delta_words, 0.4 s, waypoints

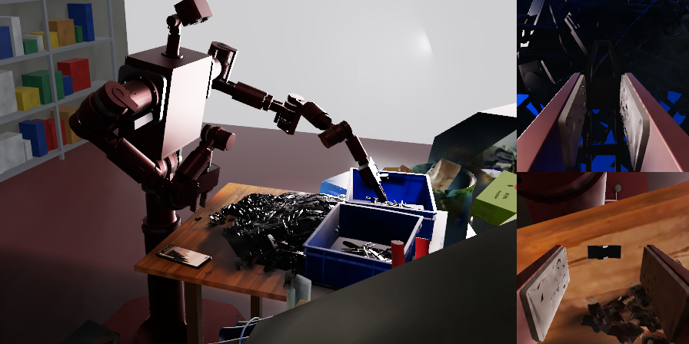R -213 816 1889, -16 98 12, 57 -1 82, 42. L 443 800 1924, 49 85 -19, -23 -9 -97, 19. Camera 872, 0 34 94, 100 0 0

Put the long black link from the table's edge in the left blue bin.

R left 2 down 6 away 1 tipright 1 close 1 L open 17
